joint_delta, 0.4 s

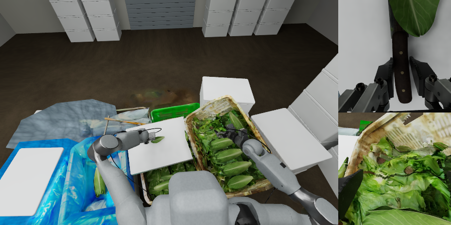R joints -91 6 58 119 90 -33 11, 541 -316 670, 79 23 -57, 29 -96 1, 100. L joints -45 -59 117 -84 -57 25 15, 616 249 422, 39 4 -92, -91 -9 -40, 21. Camera -46 71 1622, 62 -2 -78, -5 -100 -1

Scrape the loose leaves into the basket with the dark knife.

L469534497367405585436479
